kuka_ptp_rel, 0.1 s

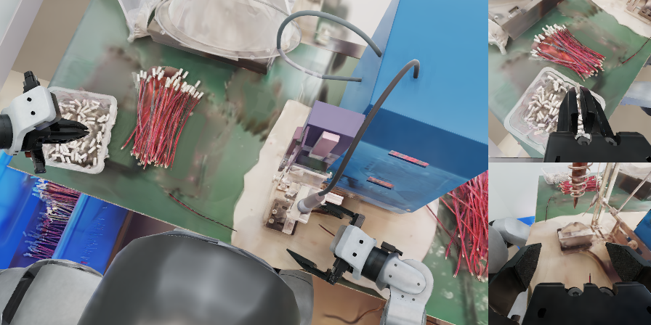R joints 10 -26 -2 -2 6 -11 76, 161 -92 36, 20 91 -37, 98 -22 -1, 82. L joints 14 59 32 3 -16 15 -82, 198 292 90, 41 -56 -72, -78 -62 4, 4. Camera 100 -7 712, 20 6 -98, 30 -95 0

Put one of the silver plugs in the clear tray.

R: PTP_REL {A1 0.15, A2 -0.76, A3 0.78, A4 -0.09, A5 0.49, A6 -0.08, A7 -0.91}
L: PTP_REL {A1 -0.42, A2 1.66, A3 -3.10, A4 4.32, A5 -1.42, A6 -3.24, A7 2.30}
L: GRIP(0.0)
